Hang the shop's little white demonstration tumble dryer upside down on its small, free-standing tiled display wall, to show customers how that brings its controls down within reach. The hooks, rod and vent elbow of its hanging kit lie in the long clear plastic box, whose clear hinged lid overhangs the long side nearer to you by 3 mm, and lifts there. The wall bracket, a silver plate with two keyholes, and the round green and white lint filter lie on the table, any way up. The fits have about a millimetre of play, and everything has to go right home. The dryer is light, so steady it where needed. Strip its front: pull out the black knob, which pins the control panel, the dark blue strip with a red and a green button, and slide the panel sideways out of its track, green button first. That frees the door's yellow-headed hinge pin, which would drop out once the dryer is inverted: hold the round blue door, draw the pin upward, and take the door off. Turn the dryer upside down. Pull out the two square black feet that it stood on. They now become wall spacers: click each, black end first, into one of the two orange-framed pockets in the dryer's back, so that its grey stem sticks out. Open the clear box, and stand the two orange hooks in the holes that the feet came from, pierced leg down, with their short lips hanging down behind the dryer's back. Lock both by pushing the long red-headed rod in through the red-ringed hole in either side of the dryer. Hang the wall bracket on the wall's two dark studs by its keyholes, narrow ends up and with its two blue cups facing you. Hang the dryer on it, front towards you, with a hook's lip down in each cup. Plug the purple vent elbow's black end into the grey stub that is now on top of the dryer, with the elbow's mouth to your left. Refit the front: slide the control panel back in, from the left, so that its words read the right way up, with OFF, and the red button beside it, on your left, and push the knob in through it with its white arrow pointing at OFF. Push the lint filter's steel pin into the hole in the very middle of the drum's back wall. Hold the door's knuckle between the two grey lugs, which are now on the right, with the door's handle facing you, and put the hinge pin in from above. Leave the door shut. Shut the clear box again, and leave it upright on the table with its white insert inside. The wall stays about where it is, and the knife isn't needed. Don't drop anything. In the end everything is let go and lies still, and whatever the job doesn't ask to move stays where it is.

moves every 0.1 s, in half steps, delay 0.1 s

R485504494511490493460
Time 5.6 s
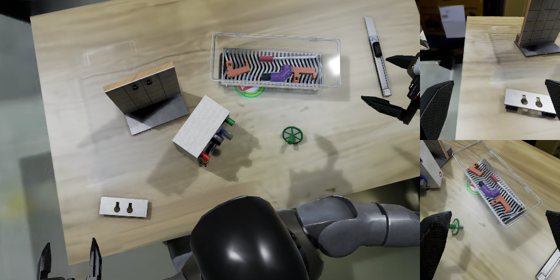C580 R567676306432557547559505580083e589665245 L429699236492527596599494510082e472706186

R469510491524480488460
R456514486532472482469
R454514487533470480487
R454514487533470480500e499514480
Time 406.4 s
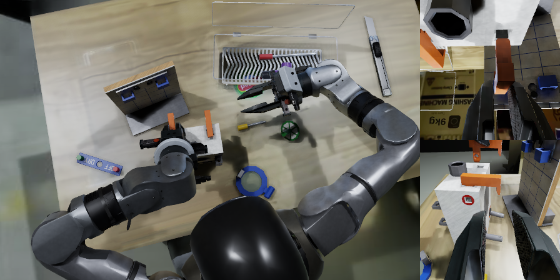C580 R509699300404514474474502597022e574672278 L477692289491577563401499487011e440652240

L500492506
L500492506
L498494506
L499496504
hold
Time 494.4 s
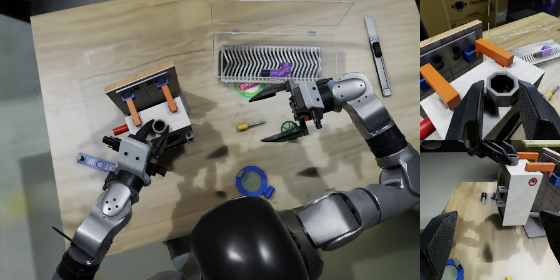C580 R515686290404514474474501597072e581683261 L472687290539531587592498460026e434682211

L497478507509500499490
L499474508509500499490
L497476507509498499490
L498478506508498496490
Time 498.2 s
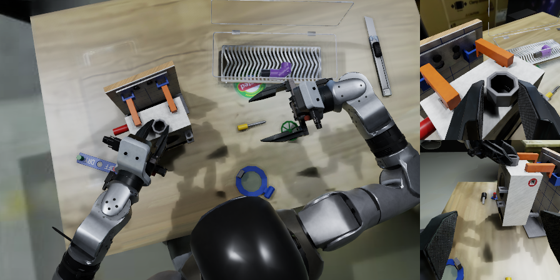C580 R515686290404514474474501597072e581683261 L472688290539531587592498460026e434683211

L498476506509498499490
L500478506508500496490
L500478504508500496490
L500478504508500496490
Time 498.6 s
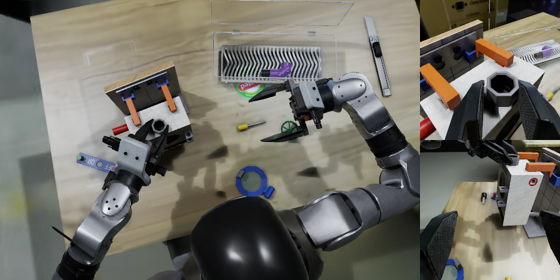C580 R515686290404514474474501597072e581683261 L472687290538531587592498460026e434683211

L498478506509500499490
L498478506509500499490
L500478506509500499490
L498478506509498499490
L498478506509498499490
L497472507510498497490
L498466510512498496490
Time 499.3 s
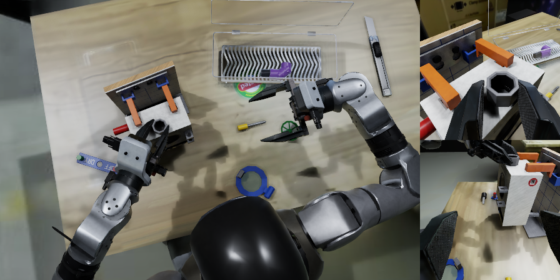C580 R515686290404514474474501597072e581683261 L472687290539531587592498460026e434683211

L499466508512498496490
L497468507512498496490
L498474506510500497490
L499480504508500496490
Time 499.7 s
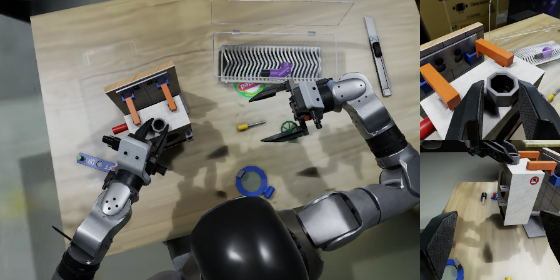C580 R515686290404514474474501597072e581683261 L472687290538530587592498460026e434683212

L499484504505500498490
L499484504505500498490
L499482504507500498490
L498480506507500498490
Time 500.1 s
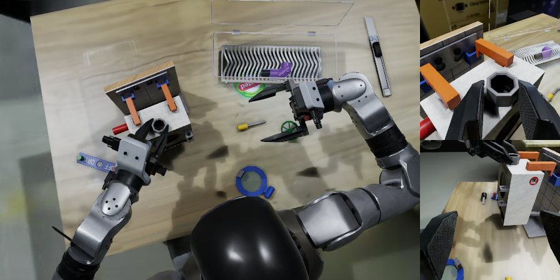C580 R515686290404514474474501597072e581683261 L472687290538530587592498460026e434683211

L498480506507498498490
L498480506507498498490
L499480504507498498490
L499480504509500499490
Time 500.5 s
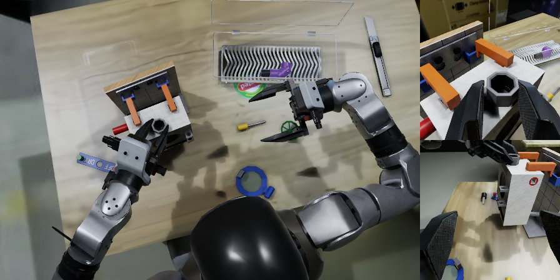C580 R515686290404514474474501597072e581683261 L472687290538531587592498460026e434683211

L500478504507500498490
L500478504507500498490
L500478504509500499490
L500480504508500496490
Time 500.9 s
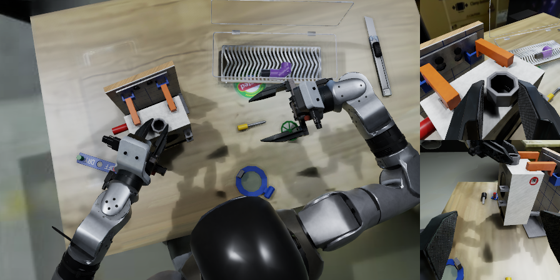C580 R515686290404514474474501597072e581683261 L472687290538531587592498460026e434683212

L500480504507500498490
L500478504508500496490
L500478504510500497490
L500478504509500499490
L500476504509500499490
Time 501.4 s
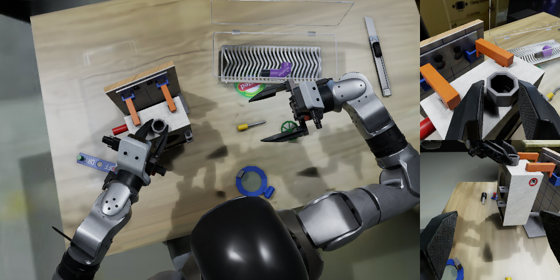C580 R515686290404514474474501597072e581683261 L472688290538531587592498461026e434683211

L500476506509500499490
L500476504510500497490
L500476504510500497490
L500476504510500497490
L500474506509500499490
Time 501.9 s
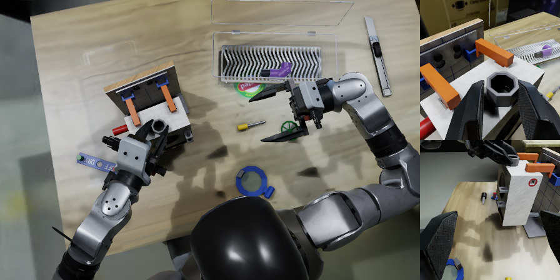C580 R515686290404514474474501597072e581683261 L472688290538531587592497461026e434683211

L500476506509500499490
L500476506509500499490
L500478504507500498490
L500478504507500498490
